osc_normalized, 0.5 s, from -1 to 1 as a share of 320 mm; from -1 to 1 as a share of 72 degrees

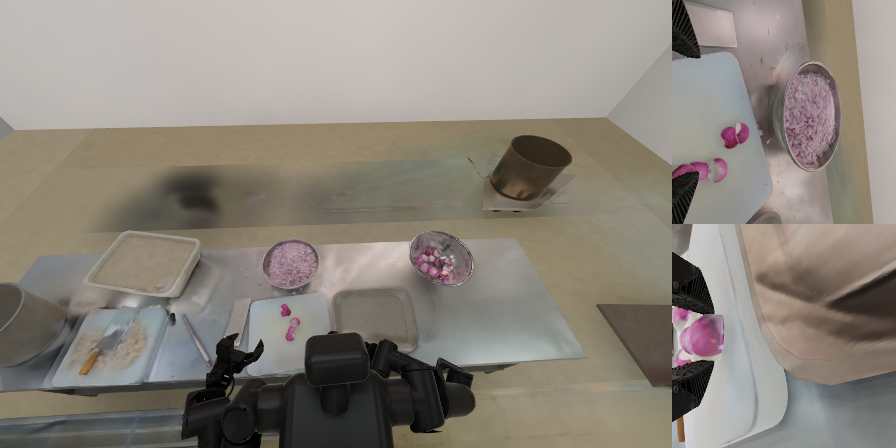R 273 37 50, 32 71 -63, -91 41 1, 42. L 270 330 242, 80 -21 -57, -26 -96 -1, 95. Camera -40 3 1346, 62 -3 -78, -5 -100 1

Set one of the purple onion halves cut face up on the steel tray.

[0.132, -0.197, 0.118, 0.258, 0.383, -0.377, 1.00, 0.000, 0.000, 0.000, 0.000, 0.000, 0.000, -1.00]
